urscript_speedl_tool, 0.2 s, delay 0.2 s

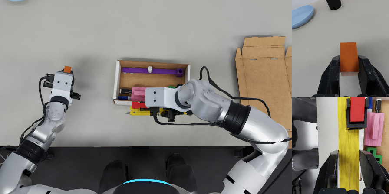R 45 789 198, -41 91 -1, 0 0 100, 26. L -236 844 325, 2 40 92, 96 26 -13, 19. Camera 938, 0 96 28, 100 0 0

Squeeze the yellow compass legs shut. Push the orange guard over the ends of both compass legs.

speedl(in_tool([0.025, 0.044, -0.070, -0.02, 0.00, -0.01]), a=5) # right
rq_move(255) # right
speedl(in_tool([0.018, 0.016, -0.021, -0.06, 0.17, 0.25]), a=5) # left
rq_move(255) # left
